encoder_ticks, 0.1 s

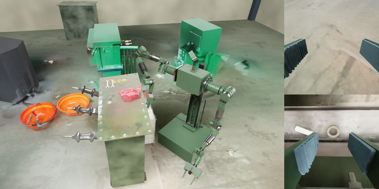R joints 31 79 -32 -92 114 70 -73, 519 -210 -51, 11 -10 -99, 62 78 -1, 46. L joints -87 -91 96 -71 19 19 -18, 641 407 -550, 75 1 -66, -2 -100 -4, 86. Torso joints 565. Base. Head -43 36. Camera 1686 805 1218, -59 -55 -59, -68 73 0
2406,2947,1680,1000,3346,2840,1217,46,1062,1008,3140,1245,2263,2270,1841,86,565,0,0,2048,1558,2452

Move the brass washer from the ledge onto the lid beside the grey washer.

2406,2947,1681,1000,3344,2841,1218,45,1062,1008,3140,1245,2263,2270,1841,86,565,0,0,2048,1559,2451
